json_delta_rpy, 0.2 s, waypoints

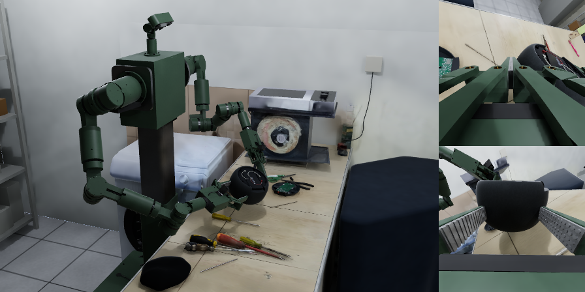R 455 -162 125, 31 94 -15, 85 -34 -40, 85. L 520 -13 138, 49 -50 -71, -29 -87 41, 0. Camera 951 -1736 920, -32 88 -34, 94 35 0

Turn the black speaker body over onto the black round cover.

{"right": {"position": {"x": 4.9, "y": 13.0, "z": 0.6}, "rotation": {"roll": 4.0, "pitch": 8.0, "yaw": -0.3}}, "left": {"position": {"x": 3.9, "y": 9.1, "z": 1.9}, "rotation": {"roll": -0.6, "pitch": 0.1, "yaw": -0.4}}}
